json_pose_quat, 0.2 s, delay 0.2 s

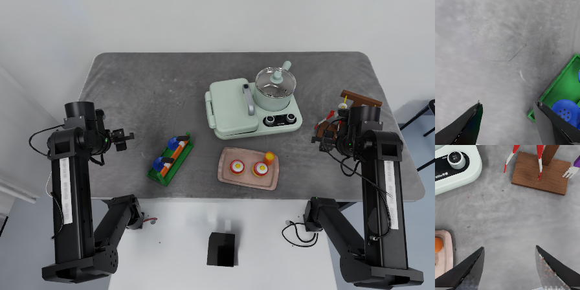R 185 -336 217, 50 -11 -86, -21 -98 0, 46. L 181 341 221, 49 11 -86, 23 -97 1, 46. Camera -177 5 860, 49 2 -87, 2 -100 -1
{"right": {"position": [0.185, -0.336, 0.217], "rotation": [0.028, 0.959, -0.102, 0.261], "gripper": 0.046}, "left": {"position": [0.181, 0.341, 0.221], "rotation": [0.027, -0.959, -0.112, -0.259], "gripper": 0.046}}

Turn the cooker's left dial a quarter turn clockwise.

{"right": {"position": [0.183, -0.335, 0.217], "rotation": [0.026, 0.960, -0.098, 0.259], "gripper": 0.047}, "left": {"position": [0.181, 0.341, 0.220], "rotation": [0.027, -0.959, -0.112, -0.258]}}
